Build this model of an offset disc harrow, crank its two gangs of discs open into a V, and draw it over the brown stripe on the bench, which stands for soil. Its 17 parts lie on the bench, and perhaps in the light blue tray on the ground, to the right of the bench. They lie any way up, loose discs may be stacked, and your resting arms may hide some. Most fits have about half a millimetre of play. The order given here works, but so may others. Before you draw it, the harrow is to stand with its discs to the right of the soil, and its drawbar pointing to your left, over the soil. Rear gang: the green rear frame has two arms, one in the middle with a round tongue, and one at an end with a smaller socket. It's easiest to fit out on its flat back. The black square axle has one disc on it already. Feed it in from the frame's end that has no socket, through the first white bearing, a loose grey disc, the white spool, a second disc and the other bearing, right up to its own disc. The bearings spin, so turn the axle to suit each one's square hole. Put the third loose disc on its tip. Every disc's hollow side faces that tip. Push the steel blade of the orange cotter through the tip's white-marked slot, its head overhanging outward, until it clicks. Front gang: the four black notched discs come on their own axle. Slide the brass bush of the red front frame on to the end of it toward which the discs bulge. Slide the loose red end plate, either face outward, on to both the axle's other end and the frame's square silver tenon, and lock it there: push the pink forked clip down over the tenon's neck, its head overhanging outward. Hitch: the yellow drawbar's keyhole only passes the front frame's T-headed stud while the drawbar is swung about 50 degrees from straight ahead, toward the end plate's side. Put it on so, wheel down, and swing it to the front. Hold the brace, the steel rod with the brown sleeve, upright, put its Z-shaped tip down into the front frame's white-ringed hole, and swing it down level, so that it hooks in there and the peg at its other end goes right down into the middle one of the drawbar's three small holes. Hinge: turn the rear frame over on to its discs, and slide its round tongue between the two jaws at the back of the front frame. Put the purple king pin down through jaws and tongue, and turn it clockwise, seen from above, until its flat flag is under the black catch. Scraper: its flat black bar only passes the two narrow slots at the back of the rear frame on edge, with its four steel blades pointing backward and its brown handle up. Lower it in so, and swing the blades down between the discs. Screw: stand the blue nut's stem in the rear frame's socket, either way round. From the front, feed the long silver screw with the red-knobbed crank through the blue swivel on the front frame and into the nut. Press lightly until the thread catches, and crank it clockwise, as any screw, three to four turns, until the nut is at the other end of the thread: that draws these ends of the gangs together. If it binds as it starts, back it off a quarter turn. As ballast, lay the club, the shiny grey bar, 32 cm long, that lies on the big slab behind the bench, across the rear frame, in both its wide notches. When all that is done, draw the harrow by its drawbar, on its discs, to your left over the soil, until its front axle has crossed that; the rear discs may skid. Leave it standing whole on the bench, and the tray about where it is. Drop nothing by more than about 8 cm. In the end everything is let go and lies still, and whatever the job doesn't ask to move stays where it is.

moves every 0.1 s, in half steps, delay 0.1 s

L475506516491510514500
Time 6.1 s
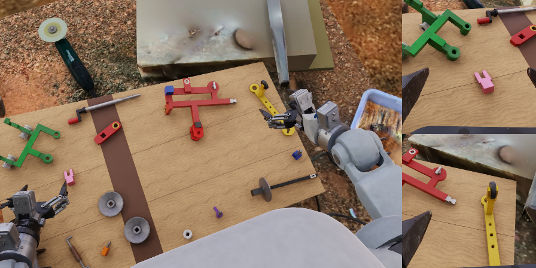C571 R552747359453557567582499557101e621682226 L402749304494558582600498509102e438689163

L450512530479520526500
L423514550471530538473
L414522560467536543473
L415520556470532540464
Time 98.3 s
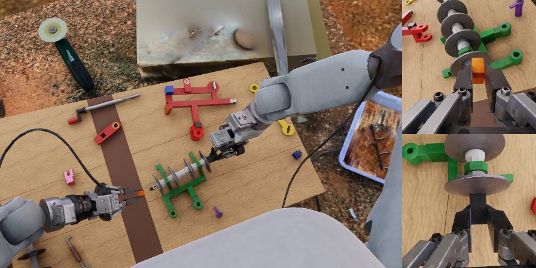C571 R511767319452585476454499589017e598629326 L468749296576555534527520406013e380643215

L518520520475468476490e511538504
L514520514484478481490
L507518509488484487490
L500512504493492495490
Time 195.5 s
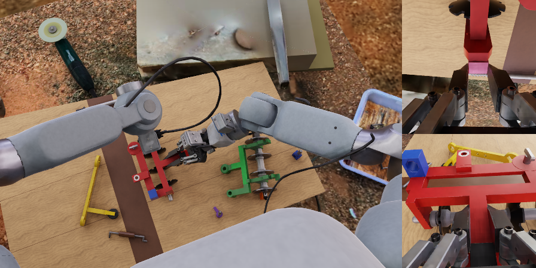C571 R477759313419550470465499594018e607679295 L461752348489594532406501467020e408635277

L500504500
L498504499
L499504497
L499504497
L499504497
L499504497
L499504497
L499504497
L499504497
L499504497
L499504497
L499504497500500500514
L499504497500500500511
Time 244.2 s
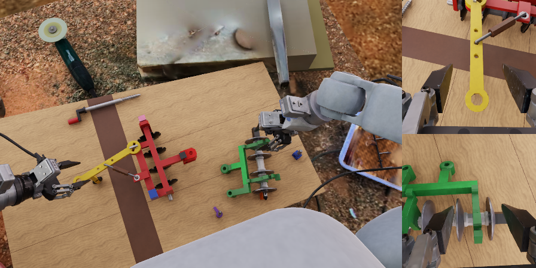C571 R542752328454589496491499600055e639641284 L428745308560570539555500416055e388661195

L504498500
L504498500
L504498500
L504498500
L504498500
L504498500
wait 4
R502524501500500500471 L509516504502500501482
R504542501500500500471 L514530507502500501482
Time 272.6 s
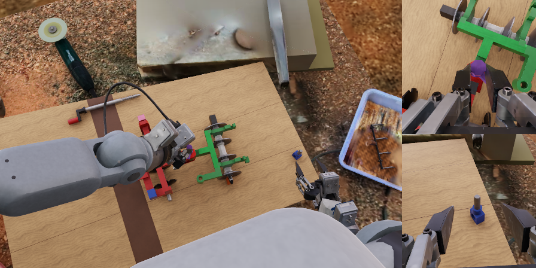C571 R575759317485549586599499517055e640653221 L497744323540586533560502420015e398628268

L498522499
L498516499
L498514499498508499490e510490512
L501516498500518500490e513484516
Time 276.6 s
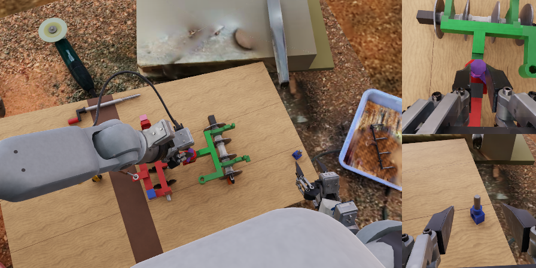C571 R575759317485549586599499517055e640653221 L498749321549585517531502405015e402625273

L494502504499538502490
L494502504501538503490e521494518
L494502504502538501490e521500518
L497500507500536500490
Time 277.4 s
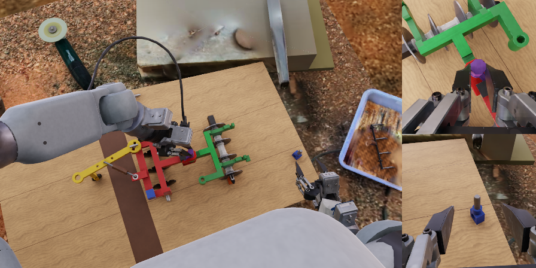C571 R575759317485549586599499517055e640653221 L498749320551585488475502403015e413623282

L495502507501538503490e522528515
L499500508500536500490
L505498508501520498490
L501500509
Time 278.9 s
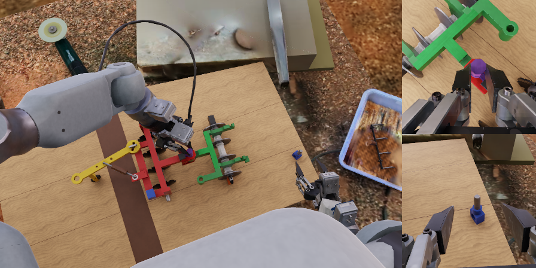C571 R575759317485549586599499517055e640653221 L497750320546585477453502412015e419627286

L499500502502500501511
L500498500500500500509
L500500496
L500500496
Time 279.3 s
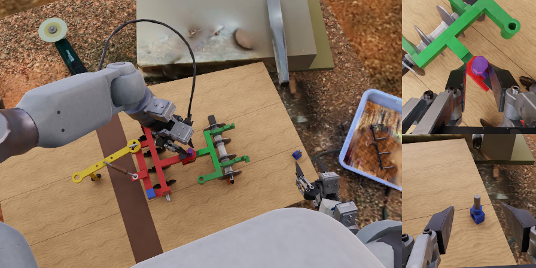C571 R575759317485549586599499517055e640653221 L497750321547586478454502411024e418626286

L500500496
L502500494
R500516513500502500476 L494484500
R497530525498504499476 L486470503
R499524521498504499482 L489474507
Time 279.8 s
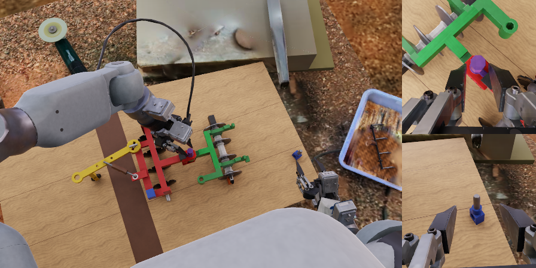C571 R575762319487550586599499516036e638656221 L495747322546586478454502411024e417626285

R498518516500502500488 L493478502e483502489
R497520514500502500492 L494476500e481506487
R496518516500502500494 L495476502
R498512512 L498484499
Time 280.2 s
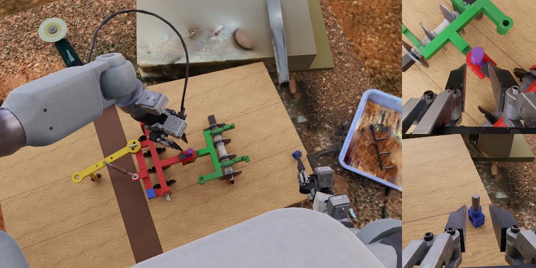C571 R574765323488550586599499514025e636660221 L493743323547586478454502411024e415625283

R498508510 L498492499
R498508512 L501496498
R497508514 L503498497e493512495
R498510512 L503498497e493514495
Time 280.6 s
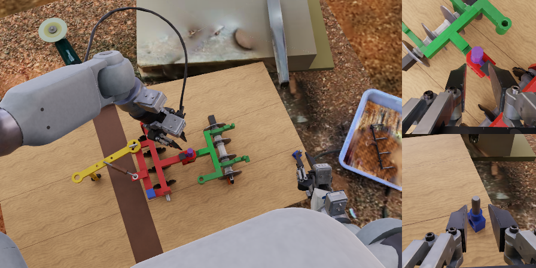C571 R574766325488550586599499514025e635662222 L492742323546586478453502412024e414624283

R498506506 L504500495
R499504504 L502500494
R498504506 L501500496
R496504505500500500475 L501500496
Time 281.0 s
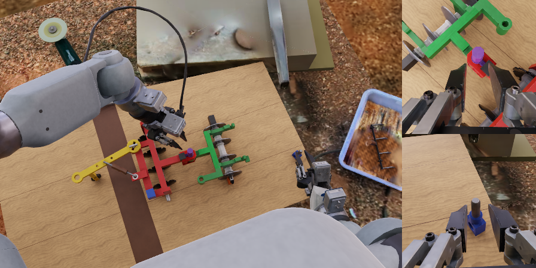C571 R574767327489550586599499514025e635664223 L493742323547586478454502411024e413626282

R497502501500500500475 L501500496
R498502499500500500485 L501500496
R500500500500500500491 L501500496
R500500500500500500491 L501500496
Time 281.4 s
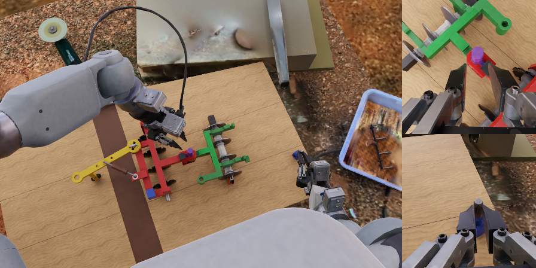C571 R574768327489550586599499514010e635664223 L493742323547586478454502411024e412626281

R500500500500500500491 L503500497
R500500500
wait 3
R498480499499500502491 L483486504496488488500
R496460499 L463470512492474476500
R473438505492504516491 L431458523489458466500
R448428508483506528491 L427448530486452458500
R412418518477506545491 L420448532485450456510
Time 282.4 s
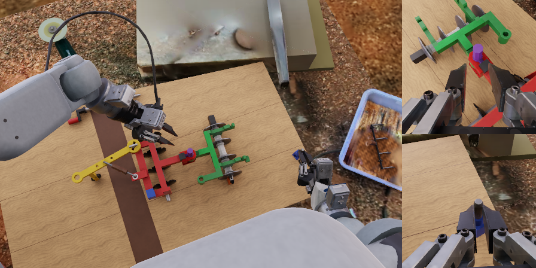C571 R570759326486555582599510510010e638659224 L484732326570570486478502403024e401630270

R390420519473508556491 L420450532486448456510
R383428522471508560491e499508504 L420452530488450459513e447546412
R383440522471510562491e486528497 L424452527487452461508e458546418
R388444526471512562491 L437456526487458465508
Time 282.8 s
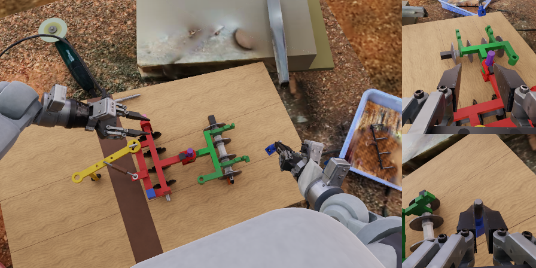C571 R548747328467564569586550495010e639658227 L469721332589544509513494401039e390637254

R386446524471510562491 L444466519490466471505
R388448524471512560491 L455472517492472476500
R390450525469512559491 L458478514494476481500
R392452526469512561491 L478488509497486490500
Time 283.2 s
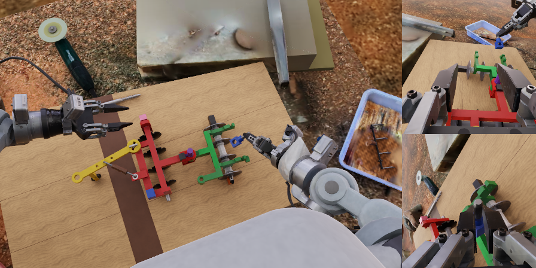C571 R524737331444560557555578472010e632669228 L460714336592528526531483406043e386641245

R397456525469512561491 L490498503
R395458523468512558491
R394458522468512558491e417580499
R392458521467512560491e407578497
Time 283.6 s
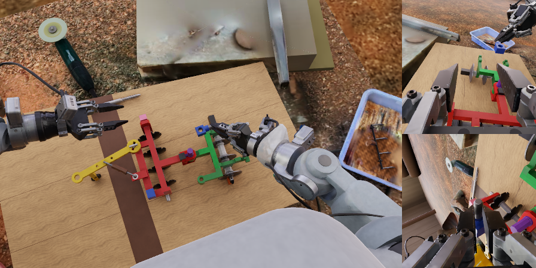C571 R503727336426544550515584448010e619684228 L459714336592527527533483407043e385642243

R394462520467512560491
R399470518468510556491
R402476517469510555491
R420494515472510545491
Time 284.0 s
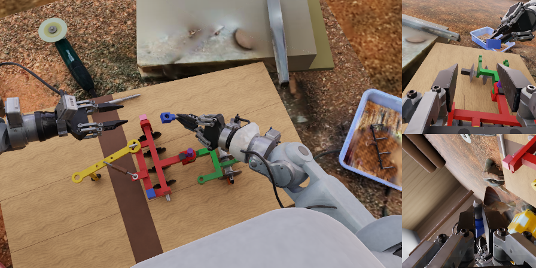C571 R482720339415522548477567430009e601696228 L459714336592527528533483407043e385642243

R431510513477508538491
R453516510484506526491
R466514506489504519491
R485506505494502511491
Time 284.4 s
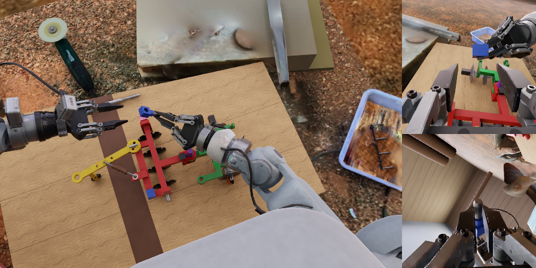C571 R472721341414510550462551423009e590702228 L459714336592527528533483407043e385642243

R495504502
hold
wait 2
L518506504498502499493
L533510508497502501493
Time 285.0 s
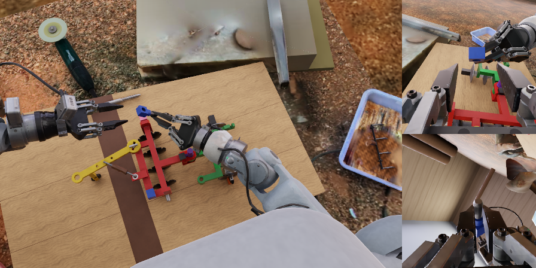C571 R471722341414509550461550423009e588702228 L459714337592527528533482407042e386642244

L540512508497502501495
L532510501
L525510501
L522512498
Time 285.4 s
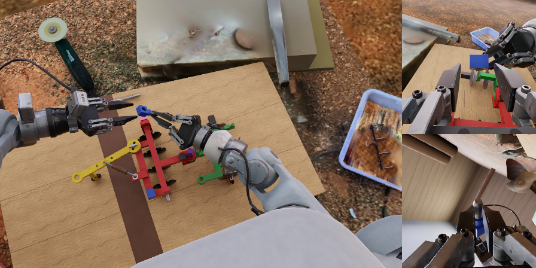C571 R471722341414509550461550423009e588702228 L465715339592528527533482407037e387643246

L520512497
L518510498
L518510498
L514510497
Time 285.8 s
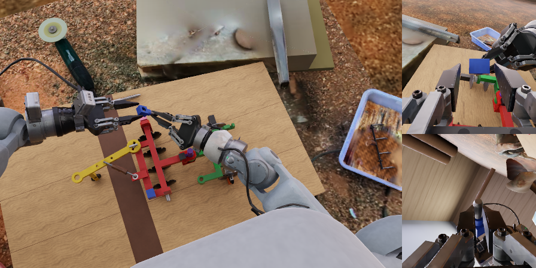C571 R471722341414509550461550423009e588702228 L468716340592528527533482407037e388643247

L512510496
L510508497
L508508496499502502463
L506506496499502502463
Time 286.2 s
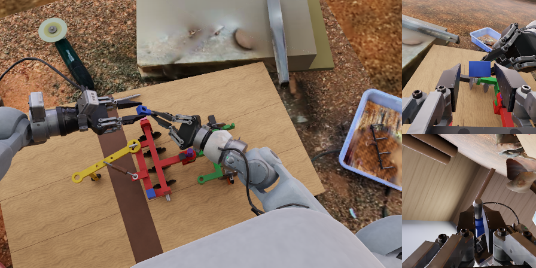C571 R471722341414509550461550423009e588702228 L470717340592528527533482407026e388644248

L506504496499502502475
L503504497500502500479
L503504497500502500479e501508496
L503504497500500500479
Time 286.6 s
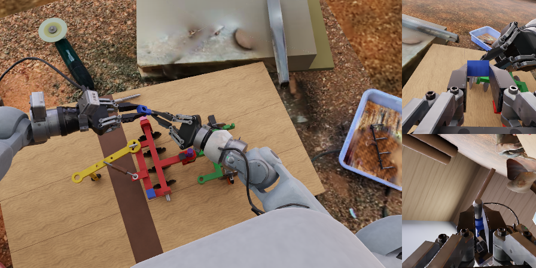C571 R471722342414509550461550423009e588702228 L470717340592528527532482407022e388644248

L503504497
L503504497
L503504497
L503504497
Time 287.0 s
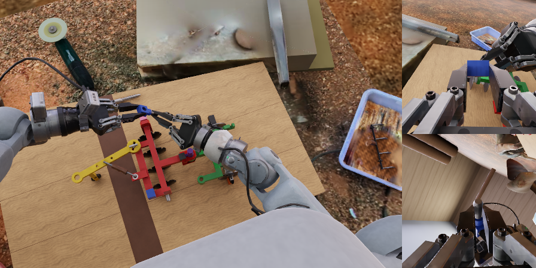C571 R471722342414509550461550423009e588702228 L470717340592528527533482407022e388644247

L501504496
L501502496
L501502496
L503502497
L503502497
L503502497
L503502497
L503502497
L503502497
R498498499500500500514 L503502497
R498498499500500500511
R500498500500500500509
R504502506
R506502507
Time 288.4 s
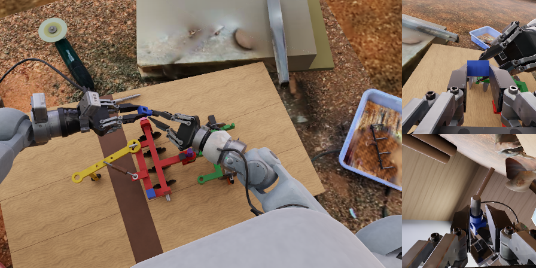C571 R470722341414509549461550423019e588702228 L470717339592528527533482407022e388645247

R506502507
R506502507
R526502495
R542500484
R555502478
R560504477501500496500 L497498503
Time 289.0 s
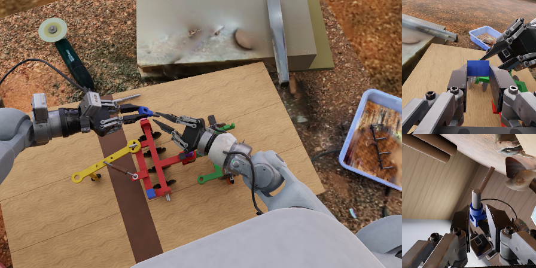C571 R476721337413509549461550423019e594699226 L471717339592528526532482407022e387643247

R580522487501492479500 L515492482500502513490
R598538496503482465500 L535484464497502525490
R618546510506476451500 L569496436499506538490
R628554512506470445500e570466541 L594526415497508548490
